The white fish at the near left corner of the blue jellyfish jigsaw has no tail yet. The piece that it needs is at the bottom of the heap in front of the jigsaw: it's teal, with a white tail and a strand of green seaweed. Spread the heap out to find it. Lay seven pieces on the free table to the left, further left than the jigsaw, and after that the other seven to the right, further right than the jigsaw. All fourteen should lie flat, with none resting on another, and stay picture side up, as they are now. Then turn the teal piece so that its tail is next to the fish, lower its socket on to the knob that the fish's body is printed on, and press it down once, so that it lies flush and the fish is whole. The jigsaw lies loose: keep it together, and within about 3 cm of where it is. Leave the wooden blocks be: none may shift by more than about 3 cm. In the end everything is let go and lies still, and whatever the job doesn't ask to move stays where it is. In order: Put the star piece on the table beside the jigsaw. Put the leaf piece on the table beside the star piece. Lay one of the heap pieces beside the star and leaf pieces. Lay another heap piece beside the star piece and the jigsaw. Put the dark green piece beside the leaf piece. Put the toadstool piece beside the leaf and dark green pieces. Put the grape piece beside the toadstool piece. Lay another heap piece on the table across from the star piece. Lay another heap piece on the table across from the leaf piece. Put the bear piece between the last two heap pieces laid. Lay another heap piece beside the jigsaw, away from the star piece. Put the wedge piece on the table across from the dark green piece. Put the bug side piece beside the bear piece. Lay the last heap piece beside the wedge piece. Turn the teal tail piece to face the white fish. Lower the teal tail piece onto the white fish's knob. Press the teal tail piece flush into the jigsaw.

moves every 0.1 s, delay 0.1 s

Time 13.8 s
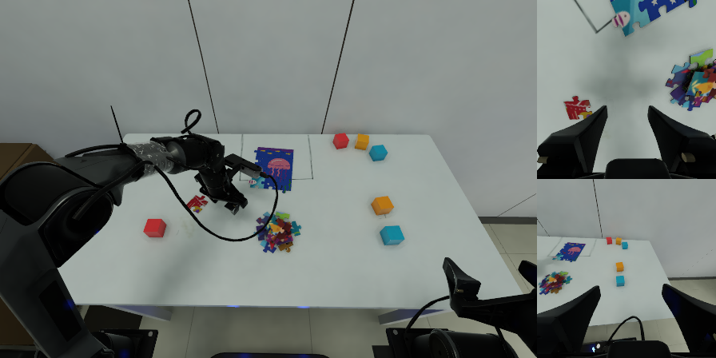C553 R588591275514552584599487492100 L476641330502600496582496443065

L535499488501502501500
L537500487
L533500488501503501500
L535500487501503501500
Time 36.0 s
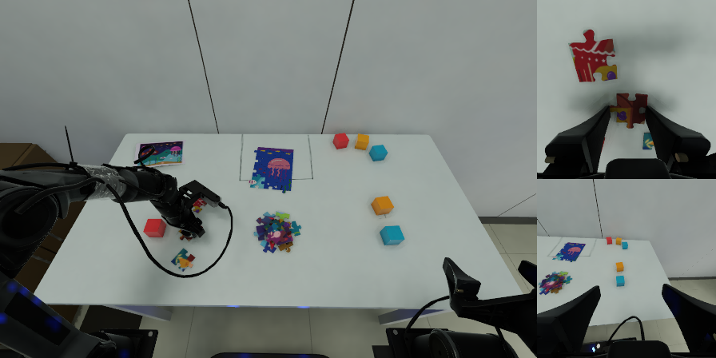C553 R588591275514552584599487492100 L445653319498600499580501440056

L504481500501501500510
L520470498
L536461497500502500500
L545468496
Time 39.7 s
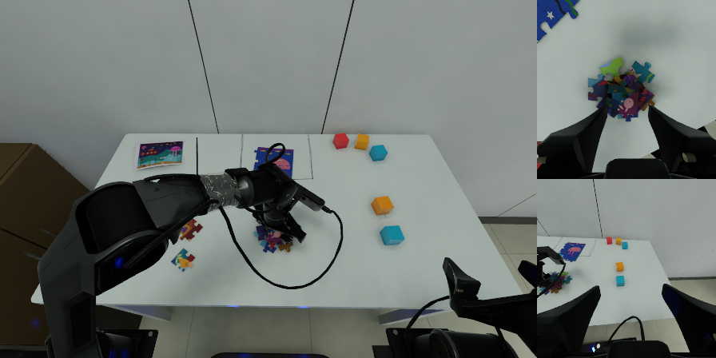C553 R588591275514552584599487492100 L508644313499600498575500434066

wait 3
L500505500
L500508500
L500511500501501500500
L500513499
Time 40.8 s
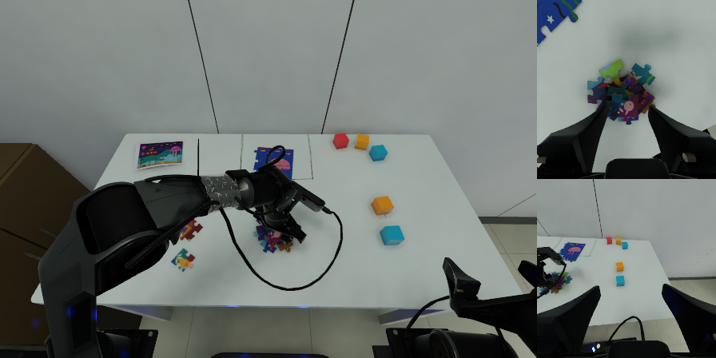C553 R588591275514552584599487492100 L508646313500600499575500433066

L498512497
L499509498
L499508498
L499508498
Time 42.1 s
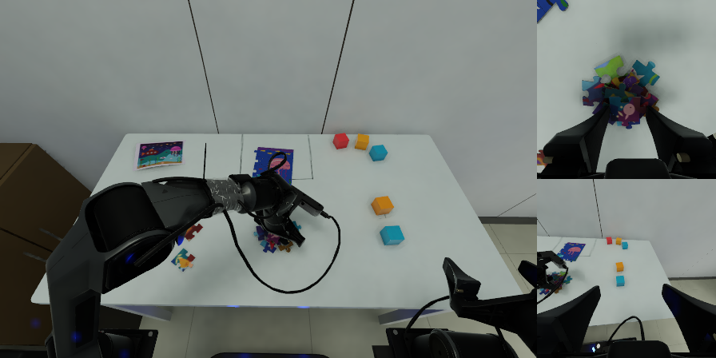C553 R588591275514552584599487492100 L508649313498600499575501433054

hold
hold
hold
L500499501500500500506
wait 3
L500497501
L500494501
L499491502
L499489503
L488486512501501500500
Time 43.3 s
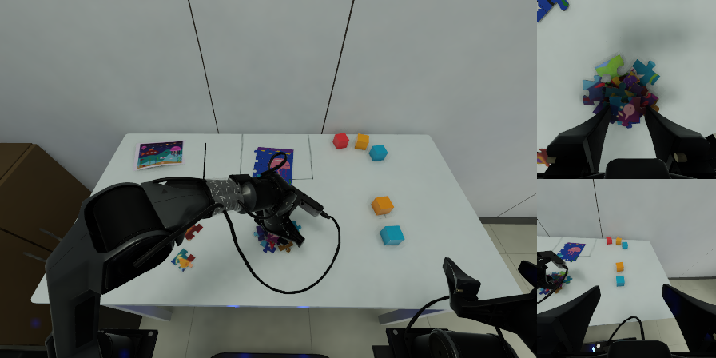C553 R588591275514552584599487492100 L507648312498600499575501433054

L477485521502503501500
L474487522502503501500
L469491524501503502500
L465495524501503503500
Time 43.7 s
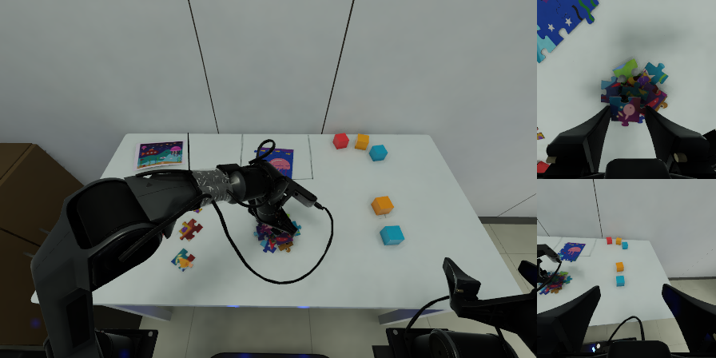C553 R588591275514552584599487492100 L501644319498600501573502432054

L468498521501503503500
L467499522501503502500
L465499524501503502500
L469499521500502502500
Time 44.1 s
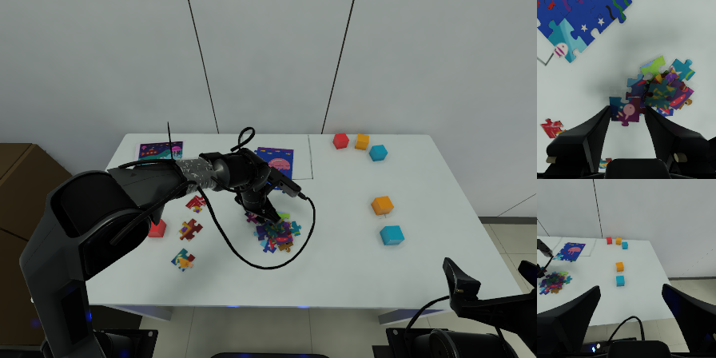C553 R588591275514552584599487492100 L493644326496600501571504430054

L467500522500502502500
L466500524501502502500
L470500522501503502500
L468501524501503502500
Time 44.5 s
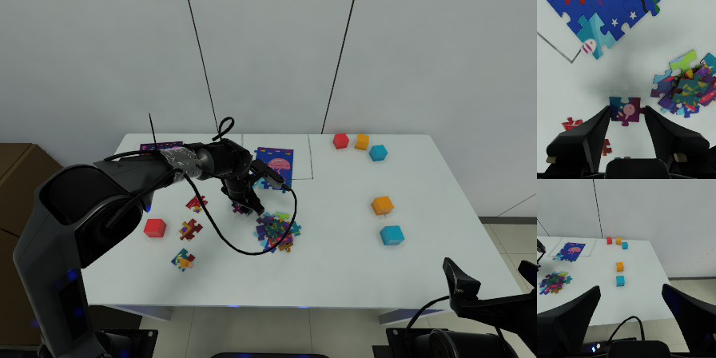C553 R588591275514552584599487492100 L481644334495600502569505428054

L467502525501503502500
L471504523501503501500
L474509520501503502500
L479512517501503502500
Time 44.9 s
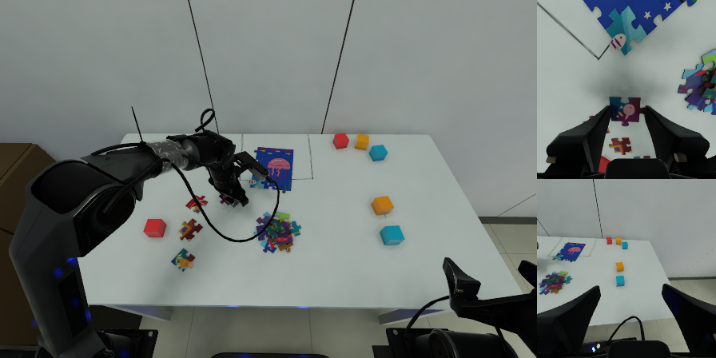C553 R588591275514552584599487492100 L472644341494600503568506427054

L483513515501503502500
L487511514502503501500
L489509513
L491507512
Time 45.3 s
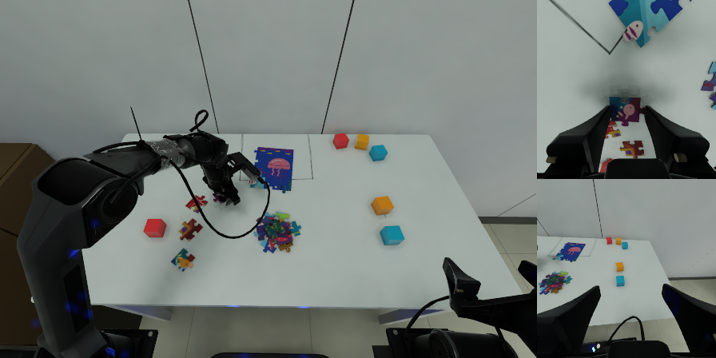C553 R588591275514552584599487492100 L467648344492600503565507424054

L493508509
L496509507
L498510506
L498511505
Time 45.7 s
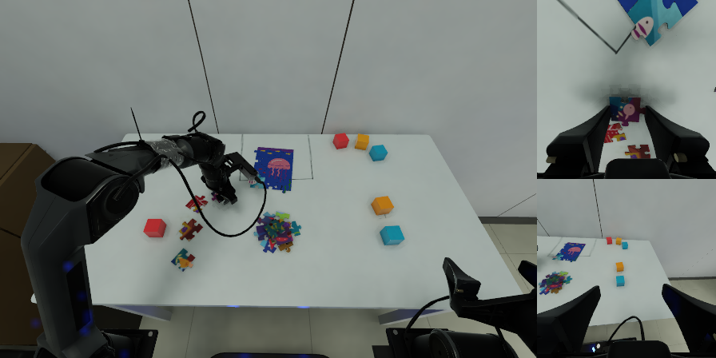C553 R588591275514552584599487492100 L466650346492600503565508424054

L497509504
L497507503
L497505502
L498504501
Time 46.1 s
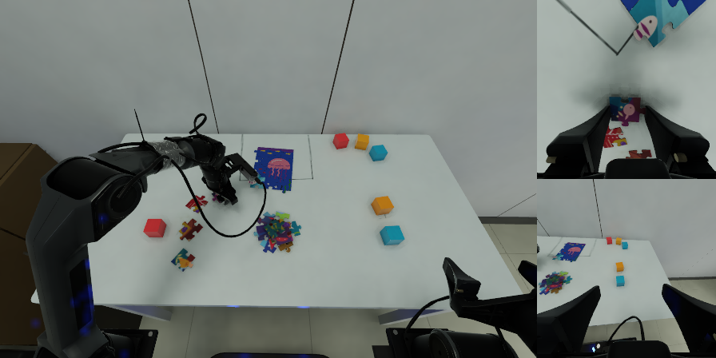C553 R588591275514552584599487492100 L466651346493600504565508424054

L498504501
L497504501
L497504501
L498503501
L499502500
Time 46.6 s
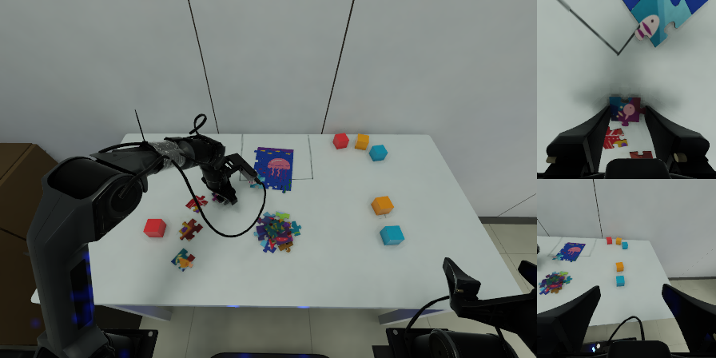C553 R588591275514552584599487492100 L466652347492600504565508424054

hold
hold
L501493499500500500514
L502484498500500500509
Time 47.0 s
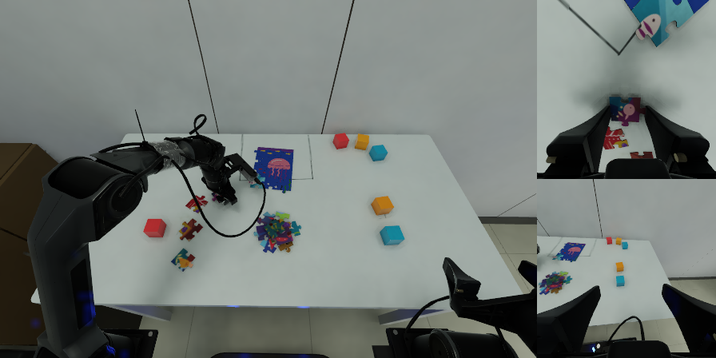C553 R588591275514552584599487492100 L466652347492600504565508424059

L516474489499501500500
L530466480499503499500
L541470475499503498500
L545478475500503497500
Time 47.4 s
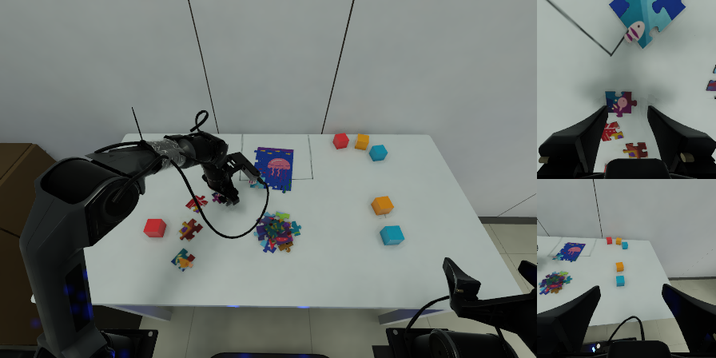C553 R588591275514552584599487492100 L471646343492600504562508422064

L542485476500501497500
L542489476499500497500
L542491474499500497500
L541492474
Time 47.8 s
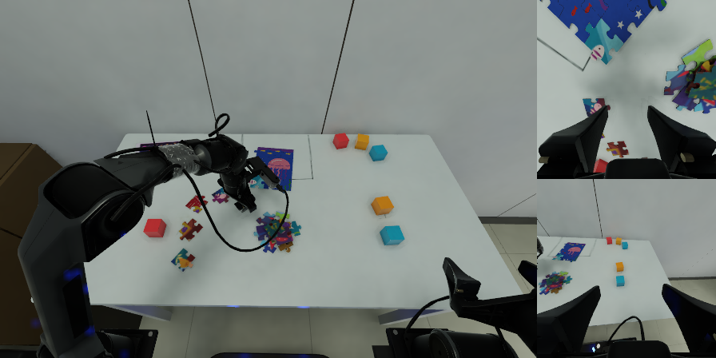C553 R588591275514552584599487492100 L484644335493600504559507420064

L542494475499500497500
L542495475499500497500
L539496476498500497500
L529498481
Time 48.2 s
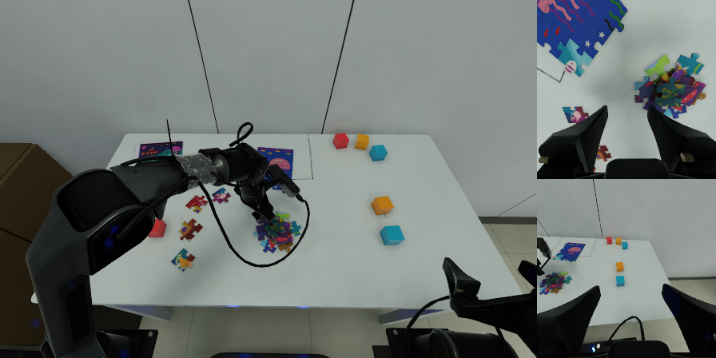C553 R588591275514552584599487492100 L494643329495600505558507419064

L524498484498500498500
L522498486
L521498486498500498500
L520498486
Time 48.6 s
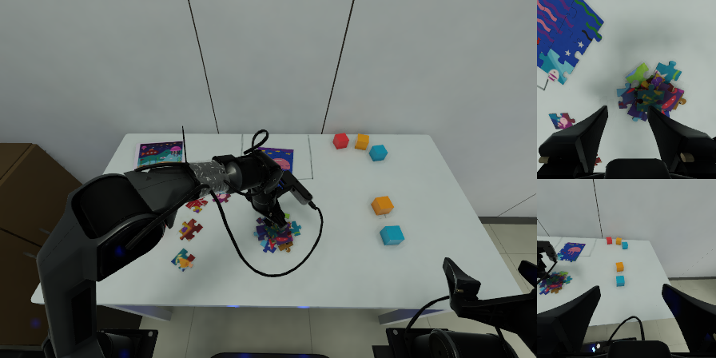C553 R588591275514552584599487492100 L502644324496600504557505418064

L517498488498500498500
L515497490
L513497491498500498500
L513497491
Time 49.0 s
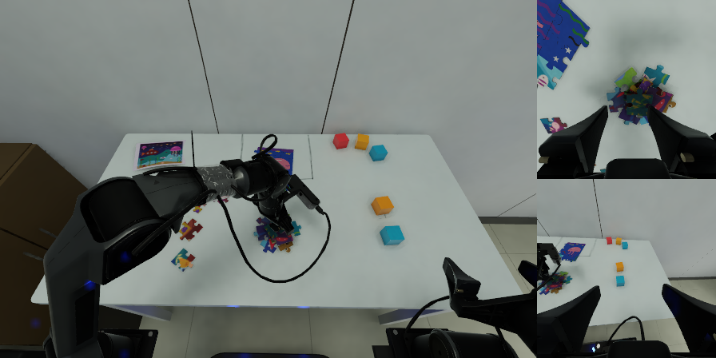C553 R588591275514552584599487492100 L505645322497600503556504417064

L513497490
L513497491498500499500
L510497492
L507497494
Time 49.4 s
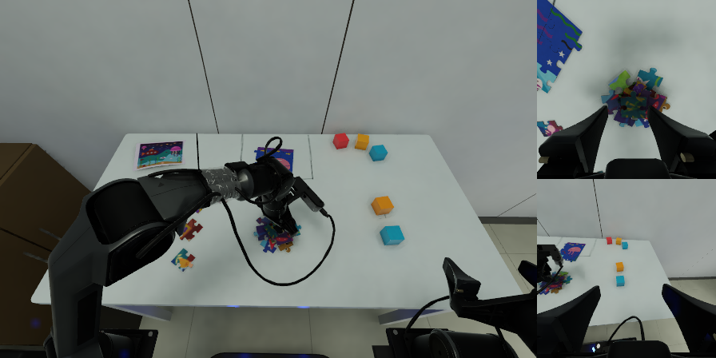C553 R588591275514552584599487492100 L508645320497600503555504417064

L505496495
L505496495
L505496495
L505497496
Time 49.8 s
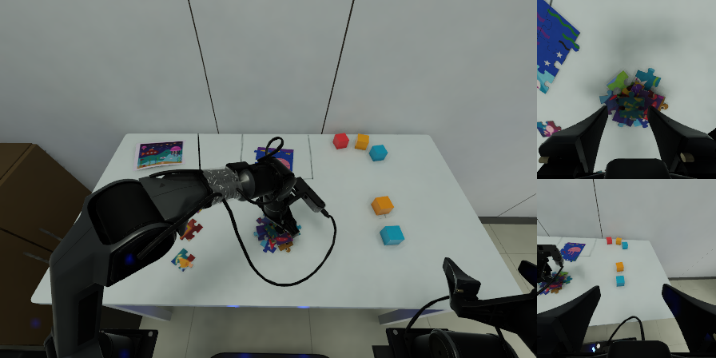C553 R588591275514552584599487492100 L508645320498600502555503417064

L503498498
L501499499
hold
hold
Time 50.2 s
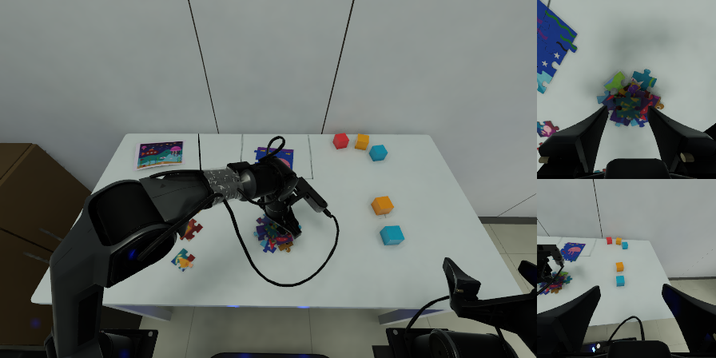C553 R588591275514552584599487492100 L509644319498600501556502417064

L498504498497499498491
L497508497495498497491
L496510497494498496495
L494511498495499497500
L495511500497499498500
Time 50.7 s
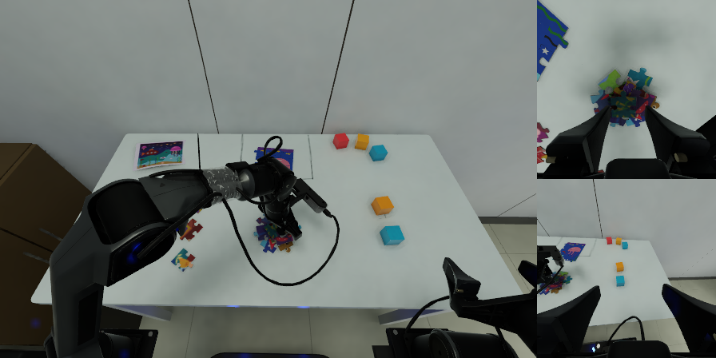C553 R588591275514552584599487492100 L509646317501600495558495418055

L496512501
L497512502
L497512502
L497509503
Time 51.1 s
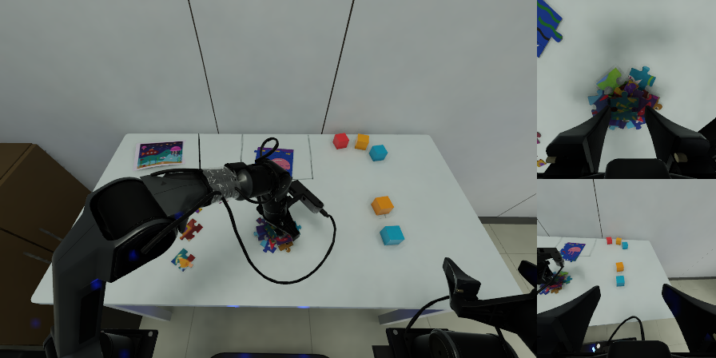C553 R588591275514552584599487492100 L509648317502600494558494419055

L496506502
L496504502
L497504502
L497503502
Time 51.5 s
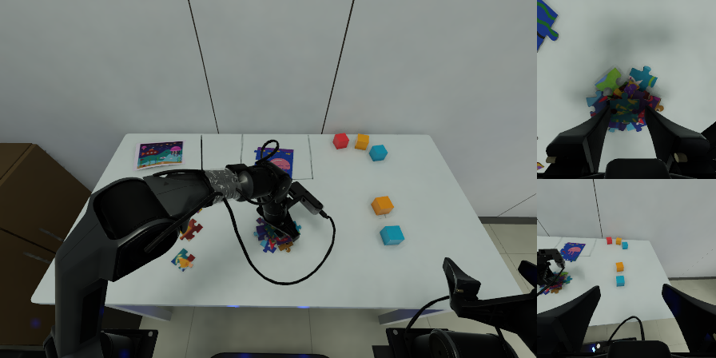C553 R588591275514552584599487492100 L509649317502600494558494419055

L497503503
L497503502
L498502501
hold
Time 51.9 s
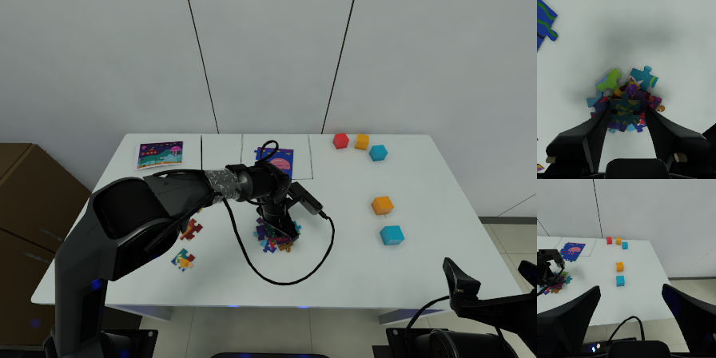C553 R588591275514552584599487492100 L508650317503600494558494419055

hold
hold
L499500500500500500485
L499500500500500500485
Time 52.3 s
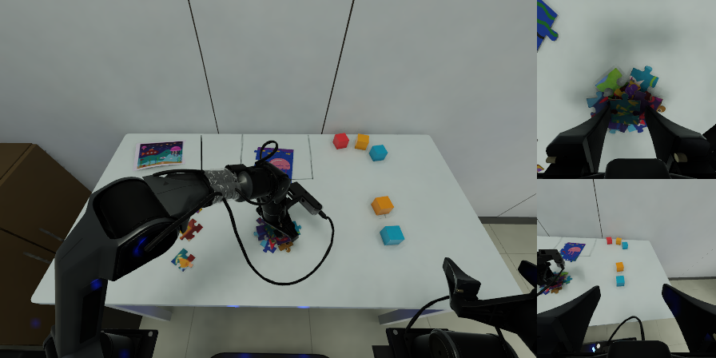C553 R588591275514552584599487492100 L508650317503600494558494419051

L500500500500500500493
hold
hold
hold
L501499500500500500506
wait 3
L499496499
L498493499
L486490491501502501500
L474487482501504501500
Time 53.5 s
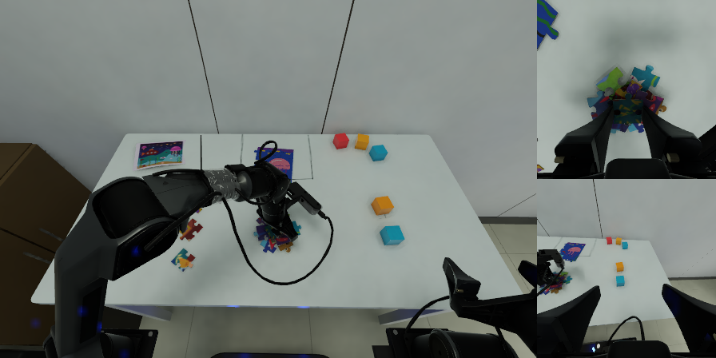C553 R588591275514552584599487492100 L507649316502600494558494419044

L468487478501506501500
L466490479502506500500
L466493480503505500500
L466495480503505500500
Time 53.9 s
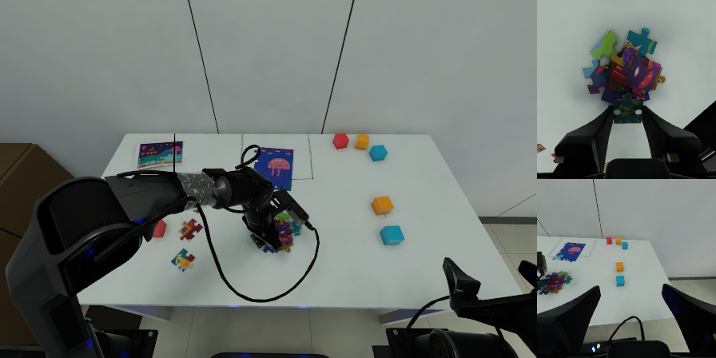C553 R588591275514552584599487492100 L496646308501600493554494416044

L465496480503505500500
L464497479503505500500
L465497480503505500500
L465499479503505500500
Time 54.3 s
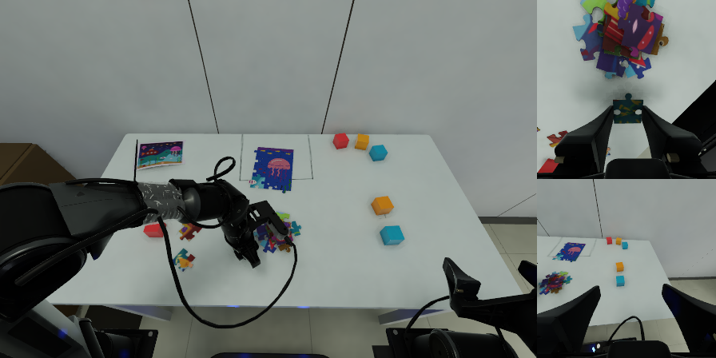C553 R588591275514552584599487492100 L484645300500600494551495414044

L465501479503505500500
L465502480503505501500
L469506483503505501500
L474509486502505501500
